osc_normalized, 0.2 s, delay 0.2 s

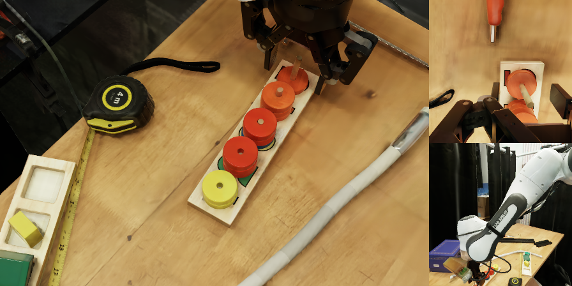R 525 299 38, 0 0 -100, 98 21 0, 57. Camera 708 -32 568, -32 34 -89, 73 69 0

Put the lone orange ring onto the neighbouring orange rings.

[-0.001, -0.001, -0.002, 0.000, 0.000, 0.000, -0.35]
